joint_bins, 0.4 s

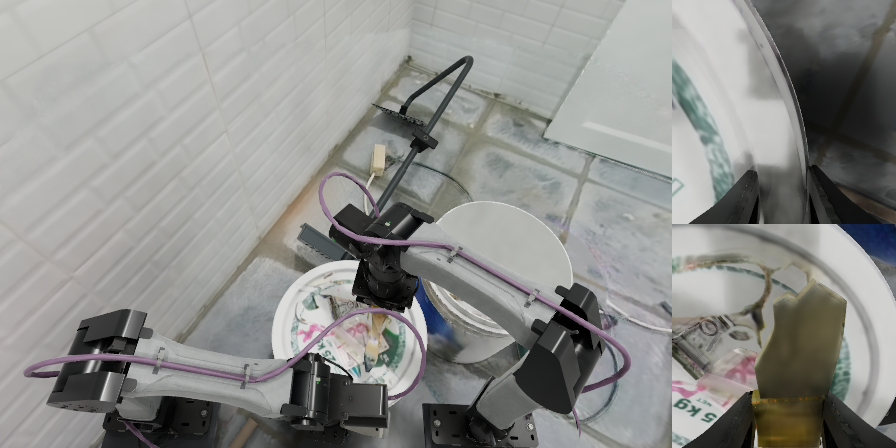R joints 49 93 82 -82 2 63, 183 -107 367, -1 -6 -100, -23 -97 6, 32. L joints -92 98 68 -50 -6 8, 9 -31 289, 11 -18 -98, -98 15 -13, 24. Camera -108 -19 1077, 55 1 -84, 4 -100 2

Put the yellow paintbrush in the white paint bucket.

128 128 129 128 128 128 0 128 128 128 128 128 128 0
